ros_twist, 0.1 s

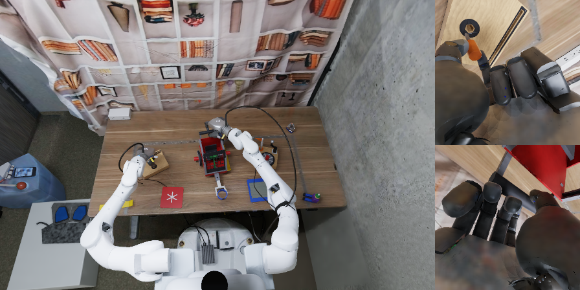R 726 24 185, 19 30 -93, -96 -16 -25, 17, tips -45 -145 237, -44 -172 236, -11 -127 173, 11 -126 167, 23 -134 140. L 582 349 101, -8 18 -98, 98 21 -4, 14, tips -68 152 218, -68 176 219, -32 149 128, -13 151 125, 2 166 111. Camera -94 9 1419, 51 -2 -86, -4 -100 0

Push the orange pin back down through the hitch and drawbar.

right_twist: {linear: {x: 0.000, y: 0.000, z: 0.000}, angular: {x: 0.00, y: 0.00, z: 0.00}}
right_gripper: {position: 0.000}
right_thumb: {thumb_x: 0.000, thumb_y: 0.000, thumb_z: 0.000}
right_index: {index_x: 0.000, index_y: 0.000, index_z: 0.000}
right_middle: {middle_x: 0.000, middle_y: 0.000, middle_z: 0.000}
right_ring: {ring_x: 0.000, ring_y: 0.000, ring_z: 0.000}
right_little: {little_x: 0.000, little_y: 0.000, little_z: 0.000}
left_twist: {linear: {x: -0.153, y: -0.228, z: 0.106}, angular: {x: -0.08, y: 0.00, z: -0.55}}
left_gripper: {position: 0.000}
left_thumb: {thumb_x: 0.000, thumb_y: 0.000, thumb_z: 0.000}
left_index: {index_x: 0.000, index_y: 0.000, index_z: 0.000}
left_middle: {middle_x: 0.000, middle_y: 0.000, middle_z: 0.000}
left_ring: {ring_x: 0.000, ring_y: 0.000, ring_z: 0.000}
left_little: {little_x: 0.000, little_y: 0.000, little_z: 0.000}
